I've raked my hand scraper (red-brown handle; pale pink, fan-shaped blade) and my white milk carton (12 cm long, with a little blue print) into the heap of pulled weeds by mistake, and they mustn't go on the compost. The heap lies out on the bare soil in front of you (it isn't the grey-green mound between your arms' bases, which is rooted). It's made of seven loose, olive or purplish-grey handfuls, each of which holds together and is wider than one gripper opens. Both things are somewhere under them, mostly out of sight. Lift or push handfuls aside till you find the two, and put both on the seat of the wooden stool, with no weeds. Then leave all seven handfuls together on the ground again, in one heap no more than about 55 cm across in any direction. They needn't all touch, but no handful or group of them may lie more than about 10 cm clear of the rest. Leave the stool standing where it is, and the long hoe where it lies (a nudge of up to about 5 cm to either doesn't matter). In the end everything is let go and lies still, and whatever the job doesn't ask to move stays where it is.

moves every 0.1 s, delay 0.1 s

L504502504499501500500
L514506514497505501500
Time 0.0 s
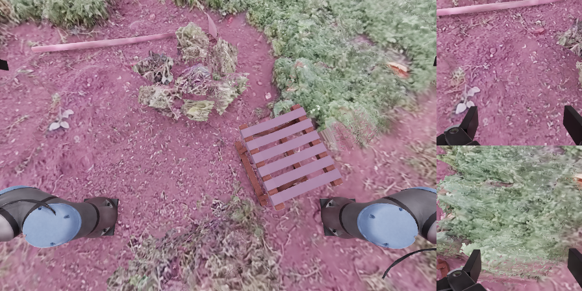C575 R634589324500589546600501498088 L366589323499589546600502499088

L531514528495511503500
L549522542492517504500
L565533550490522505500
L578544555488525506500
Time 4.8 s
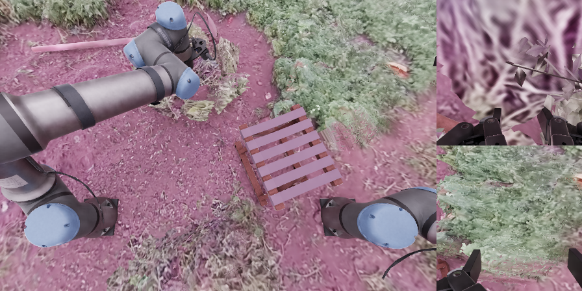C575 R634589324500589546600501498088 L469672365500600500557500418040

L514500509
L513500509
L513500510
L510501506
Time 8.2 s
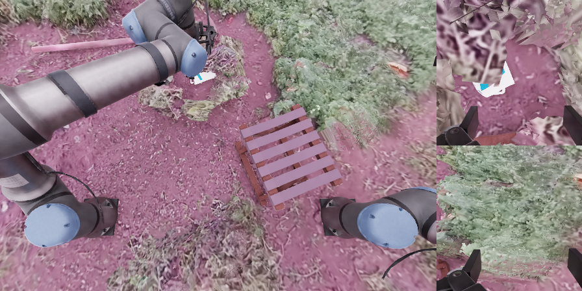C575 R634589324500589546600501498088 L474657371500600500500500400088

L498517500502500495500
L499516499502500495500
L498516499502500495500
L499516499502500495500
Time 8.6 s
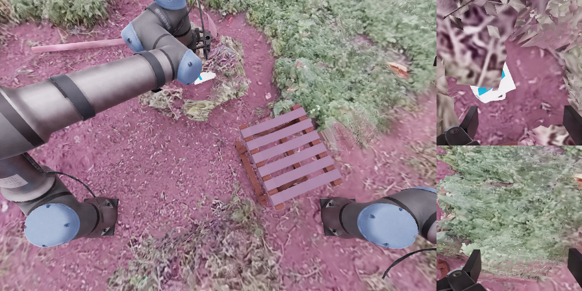C575 R634589324500589546600501498088 L473663371506600502500502400088

L498517500502500495500
L499513500501500496500
L497511505501499495500
L496509509502498494500
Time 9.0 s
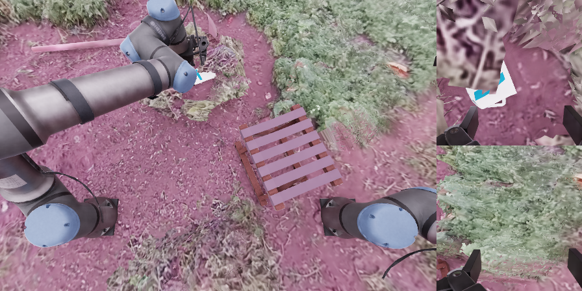C575 R634589324500589546600501498088 L473668371512599504500504400088

L494511513502498493500
L495512512502498493500
L495512513502498493500
L497509508501499495500
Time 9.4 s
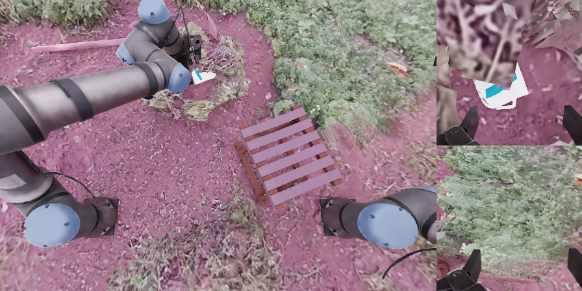C575 R634589324500589546600501498088 L471670376521598507503507400088

L496505509501499496500
L496503511501498496500
L494502516502497495500
L494503516501497494500
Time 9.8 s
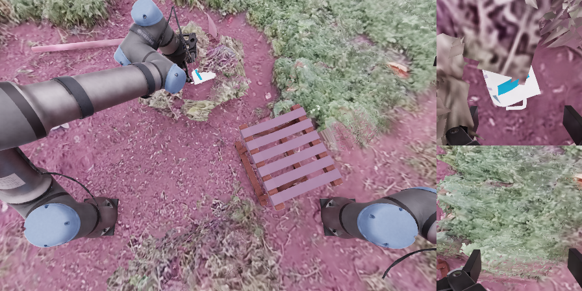C575 R634589324500589546600501498088 L469671380527596510506509401088

L495503515501498494500
L495502514501498495500
L496502513501498496500
L496499509500494491500
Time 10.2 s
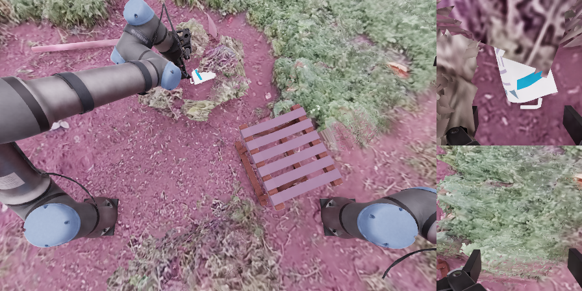C575 R634589324500589546600501498088 L467672385533594512509510401088

L496496507500491486500
L496496499500491487500
L498496495500493491500
L500497492499495494500
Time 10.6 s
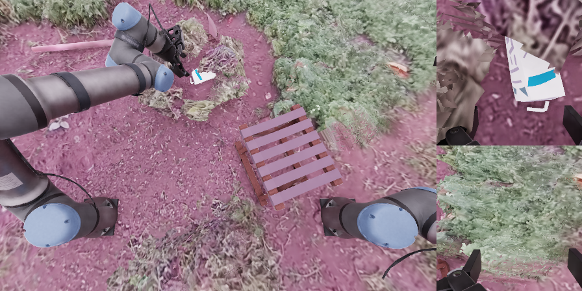C575 R634589324500589546600501498088 L466671386544588516520508402088

L501497493499495494500
L500497494499496495500
L500497494500496496500
L500498495500498497500
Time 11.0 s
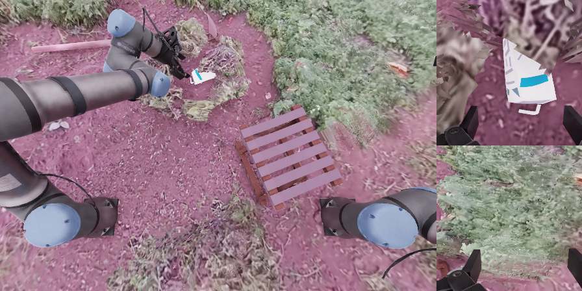C575 R634589324500589546600501498088 L466670384549585518526505404088

L500498496500498497500
L501498496499498497500
L500498496499497497500
L500498497499497497500
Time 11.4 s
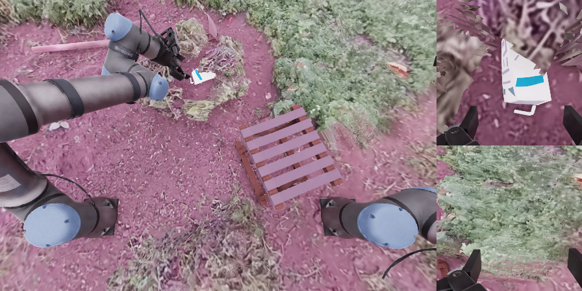C575 R634589324500589546600501498088 L466669382552583519529504404088

L500499497500498497500
L500499497
L500499497500499498500
L501498498
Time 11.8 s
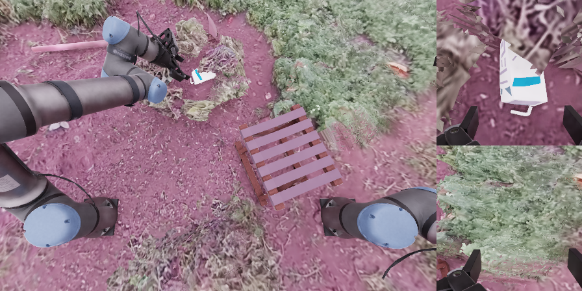C575 R634589324500589546600501498088 L466669381554582520531503405088

L501499498499498498500
L500499497500498498500
L500499497500498498500
L500499497500498498500
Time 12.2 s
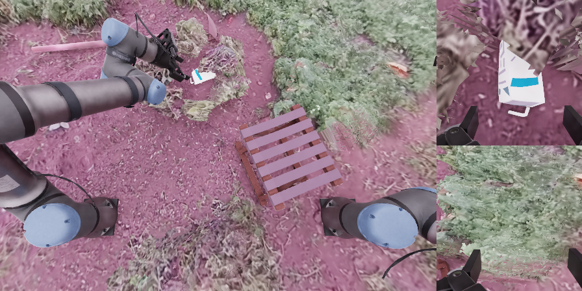C575 R634589324500589546600501498088 L466668380555581521533501406088

L501499498
L501499497499498498500
L501498497
L501499498500499498500
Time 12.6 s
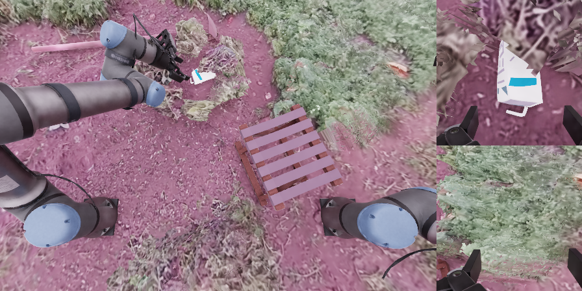C575 R634589324500589546600501498088 L466668379557580521535500406087

hold
hold
L500502499
L500502499
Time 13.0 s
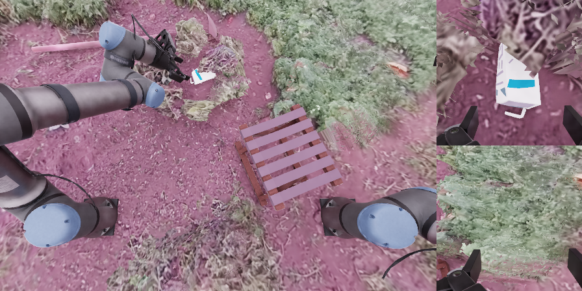C575 R634589324500589546600501498088 L466667379558579522536500407087

L500502499
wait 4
L504505502
L507509503
L510512504
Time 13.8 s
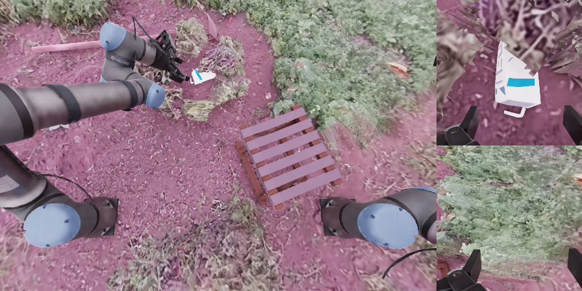C575 R634589324500589546600501498088 L466669379557579522536500407087

L511510505
L512511506
L512511506
L511511505
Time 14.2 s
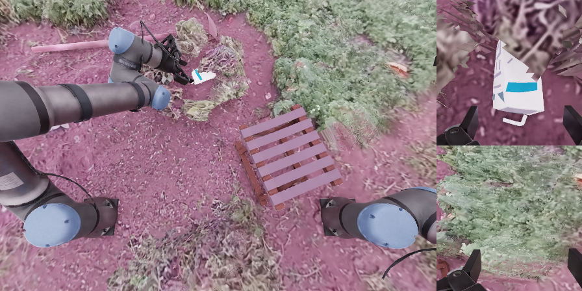C575 R634589324500589546600501498088 L470674380557579522536500407087

L510509505
L510509505
L511509506
L512511505
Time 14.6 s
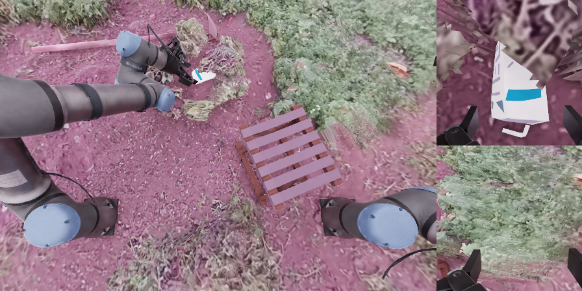C575 R634589324500589546600501498088 L473678381557579522536500407087

L512511506
L511511505
L511510506
L511510505
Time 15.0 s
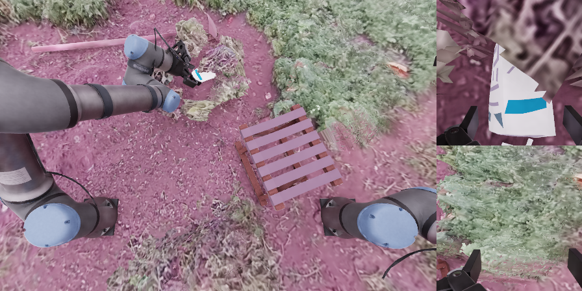C575 R634589324500589546600501498088 L477682383557579522536500407087

L511510505
L507505503
L504501503
L501497502500500500460
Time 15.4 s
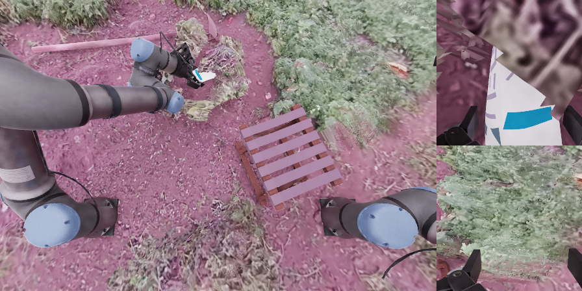C575 R634589324500589546600501498088 L480686384557579522536500407087

L501497502500500500460
L501498501500500500460
L502497502501500500460
L501497502501500500460
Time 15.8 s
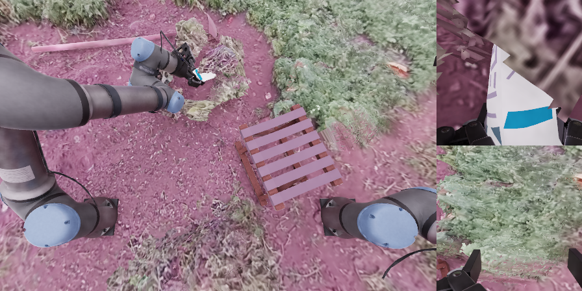C575 R634589324500589546600501498088 L480686384557579521536499407065

L501498501500500500460
L500498500500500499460
hold
hold
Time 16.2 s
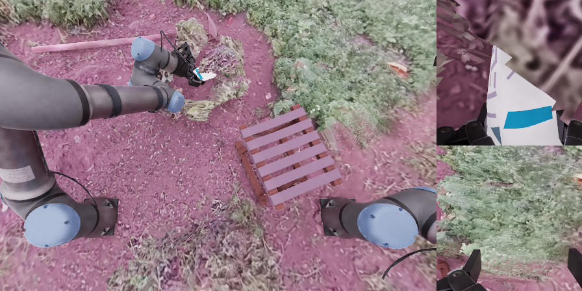C575 R634589324500589546600501498088 L480685384558579522536500407065

L499502499
L499502499
L493494497497500508490
L487486495494500516490
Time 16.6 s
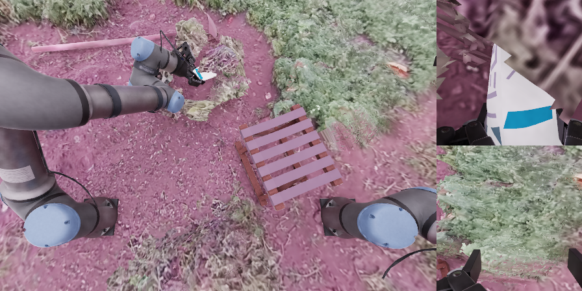C575 R634589324500589546600501498088 L480685384557579521536500407065

L482476493492500522490
L482472493492500521490
L479468492492500521490
L478465492493501520490
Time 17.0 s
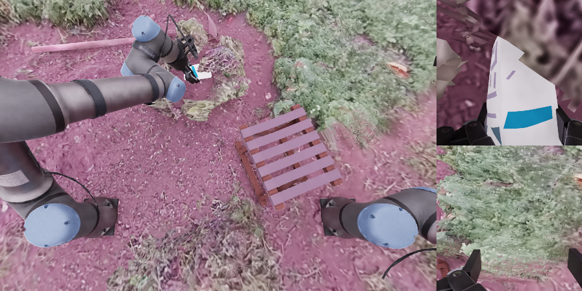C575 R634589324500589546600501498088 L473678381535593513536499407065

L478460491494502519490
L479457490494503517490
L488447487497506510490
L496441484499508504490
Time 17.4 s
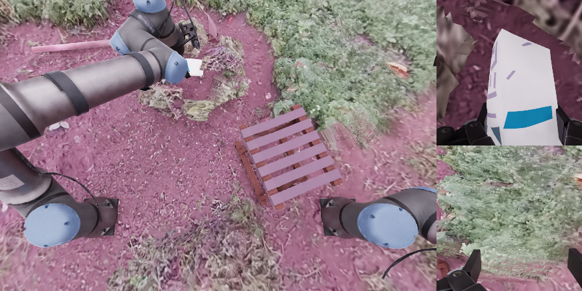C575 R634589324500589546600501498088 L464665377512599504534500406065

L514446477501513497490
L527455473500516495490
L540463467500518493490
L542463464499518494490
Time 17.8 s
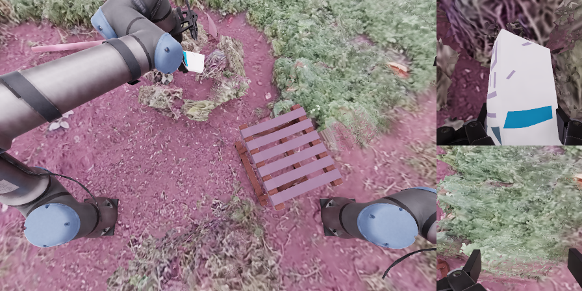C575 R634589324500589546600501498088 L469647369515599502519499402065

L545462463500517493490
L545461464500517493490
L545462464500517493490
L545461464500518494490
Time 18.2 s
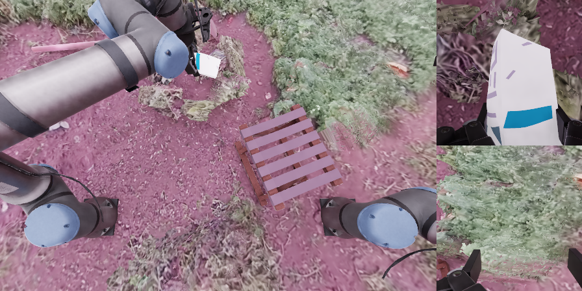C575 R634589324500589546600501498088 L484634356522597497498498400065

L544462463500517494490
L544461463500517493490
L544461463500517493490
L544461463500518493490
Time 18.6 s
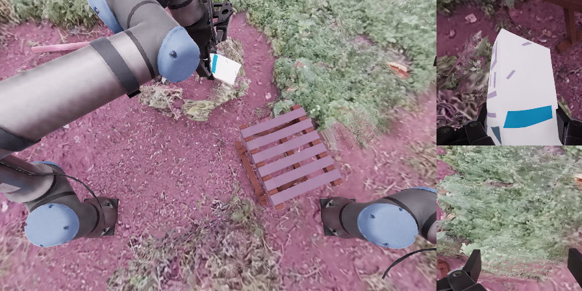C575 R634589324500589546600501498088 L499621342528595491476498403065

L529475476501511496490
L514488489500505498490
L502499500
hold
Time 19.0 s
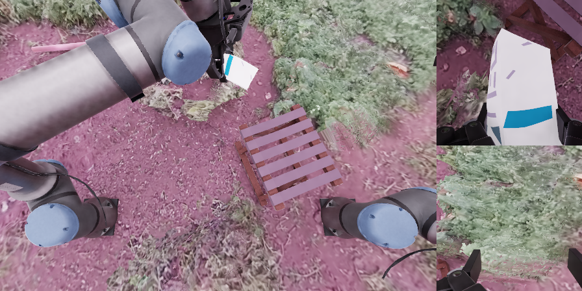C575 R634589324500589546600501498088 L508613335531594488464500407065

hold
hold
L509501496500503499490
L528503485498511498490
L555506467495521496490
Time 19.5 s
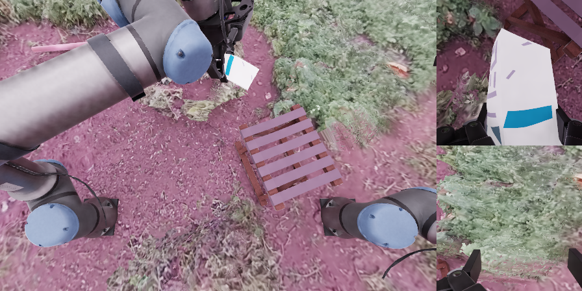C575 R634589324500589546600501498088 L509613334532594487462500407065

L578510449492531494490
L590514433490536492490
L593516423489539490490
L587517419489537489490
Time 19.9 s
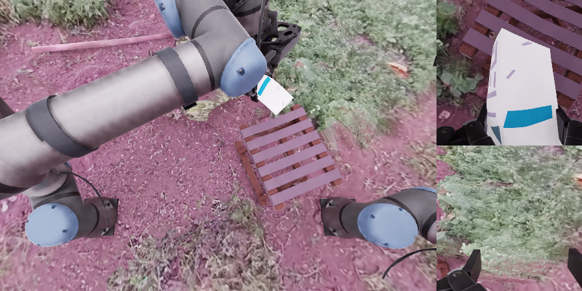C575 R634589324500589546600501498088 L536616315530589466431496428065

L575516422490533489490
L557514434491526491490
L536510456494517494490
L516505480497508497490
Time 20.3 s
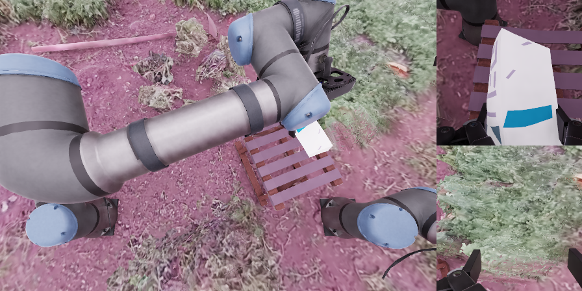C575 R634589324500589546600501498088 L561622290523580445408499460065

L504502494
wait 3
L501506499
L501512499
L500518499
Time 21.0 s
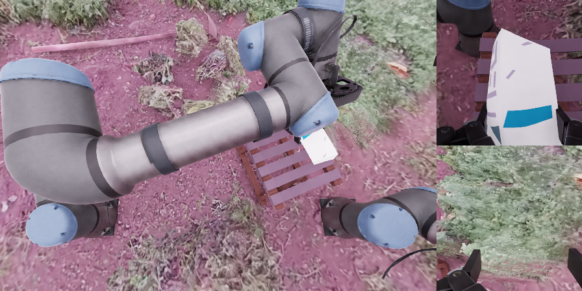C575 R634589324500589546600501498088 L564623287523579443407501464065

L500520498
L500519498
L500513499
L499507499500500501523
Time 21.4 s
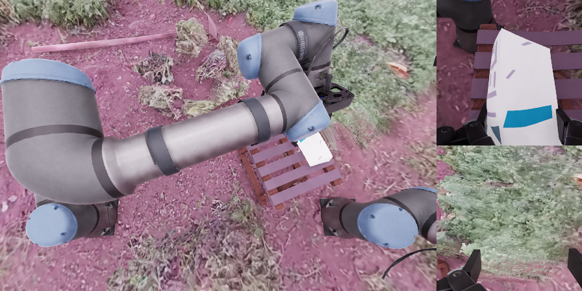C575 R634589324500589546600501498088 L564629286523579443407501464065

L500503500500500501523
L499503500500500501523
L500502500500500500517
hold
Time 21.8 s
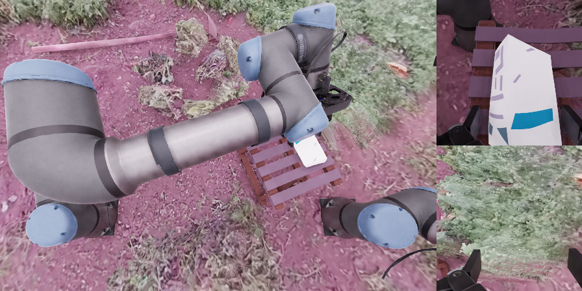C575 R634589324500589546600501498088 L564630286522579443407500464086

hold
hold
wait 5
L500483500
L500466500
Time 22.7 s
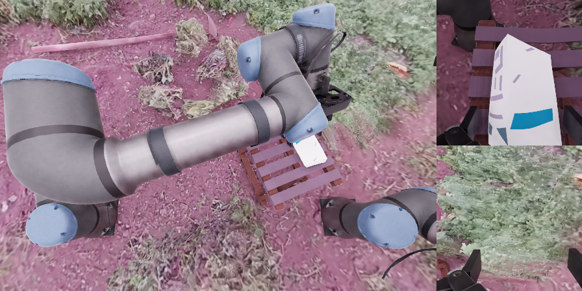C575 R634589324500589546600501498088 L564630286522579443407500464087

L494454506
L487457511
L477464520
L473468523
